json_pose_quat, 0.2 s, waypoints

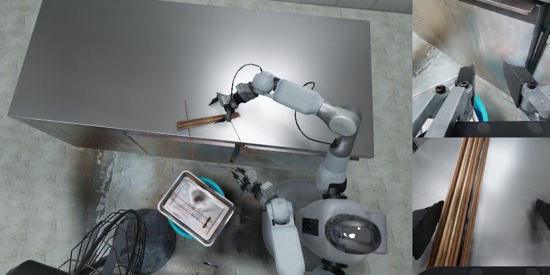R 587 -463 805, 69 33 -64, 43 -90 0, 92. L 449 -210 771, 59 -54 -60, -77 -61 -21, 30. Camera 560 -28 2072, 3 -24 -97, -99 -12 0
{"right": {"position": [0.587, -0.463, 0.805], "rotation": [0.092, -0.884, -0.198, -0.413], "gripper": 0.092}, "left": {"position": [0.449, -0.210, 0.771], "rotation": [0.105, 0.783, -0.431, 0.436], "gripper": 0.030}}

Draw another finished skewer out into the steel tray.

{"left": {"position": [0.385, -0.240, 0.831], "rotation": [0.090, 0.741, -0.486, 0.455]}}
